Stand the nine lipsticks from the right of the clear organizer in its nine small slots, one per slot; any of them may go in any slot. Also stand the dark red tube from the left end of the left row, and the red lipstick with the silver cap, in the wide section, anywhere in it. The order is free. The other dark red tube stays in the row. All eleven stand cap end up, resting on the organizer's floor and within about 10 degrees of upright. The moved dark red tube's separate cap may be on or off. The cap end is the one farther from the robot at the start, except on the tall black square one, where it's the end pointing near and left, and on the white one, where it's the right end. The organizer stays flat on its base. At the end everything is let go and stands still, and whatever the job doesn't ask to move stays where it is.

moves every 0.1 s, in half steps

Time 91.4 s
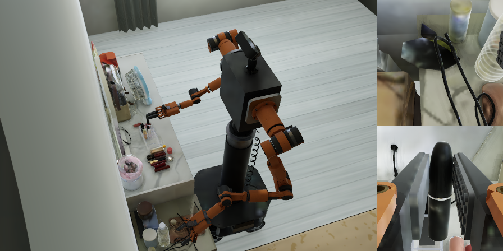C549 R432929637407507464463500593016e570886700 L486947445431568476470503595072e618895483 E500550

R489512480
R493512483
R495506490
hold
hold
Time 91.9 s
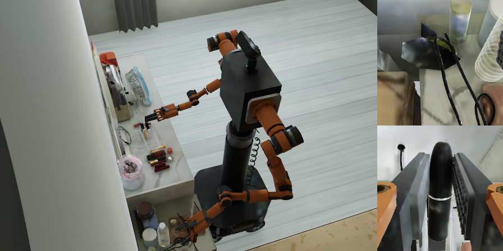C549 R431930634408506462462501593016e567888699 L486947445431568476470503595072e618895483 E500550

hold
R499502498504500501490
R495506496
R493508496504500501490
R493506496506500502490
R497508497
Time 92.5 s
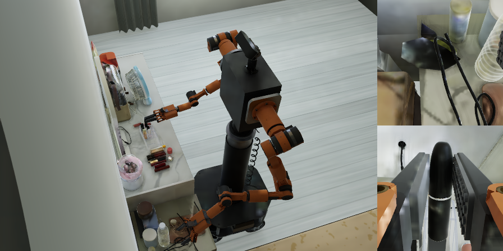C549 R430932633408507462462497592016e566889698 L486947445431568476470503595072e618895483 E500550

R500510500
R500510500
R499512498
R500508500
R500508500
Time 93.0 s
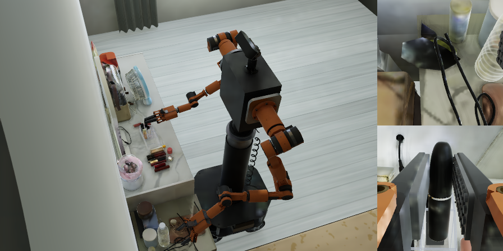C549 R430934633408507462462497593016e565889697 L486947445431568476470503595072e618895483 E500550

R500512500
R500512500
R499510498
R499508498
hold
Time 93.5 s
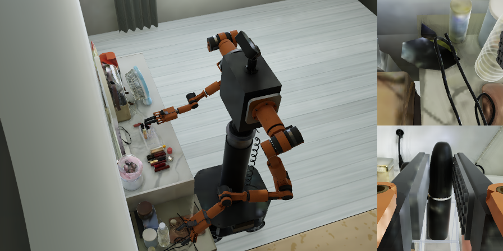C549 R429936633408507462462497592016e564890696 L486947445431568476470503595072e618895483 E500550

hold
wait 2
R499514504
R498526506
R499530504
R500528500
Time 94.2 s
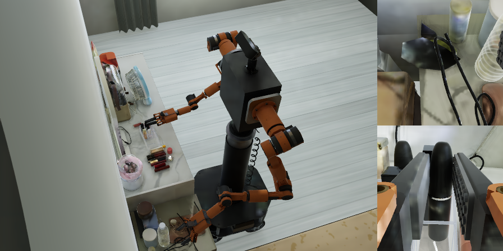C549 R429942634408507462462496592016e563891695 L486947445431568476470503595072e618895483 E500550

R500516500499500502514
R500504500499500502507
R500500500500500500505
R500500500
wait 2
R510492509
